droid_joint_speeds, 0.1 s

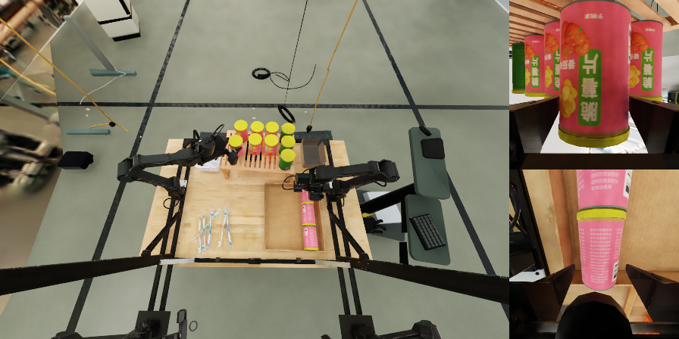R joints -2 68 41 -63 -1 -92, 6 -294 72, 0 0 -100, 1 100 0, 79. L joints 19 71 52 -2 -21 -8, 183 103 274, 61 -72 -34, 76 65 0, 69. Camera -287 -8 1014, 40 2 -91, 1 -100 -1

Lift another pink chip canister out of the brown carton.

[0.00, 0.07, -0.19, 0.25, 0.00, 0.00, 0.00, 0.18, 0.16, 0.05, 0.09, 0.17, 0.06, 0.27]
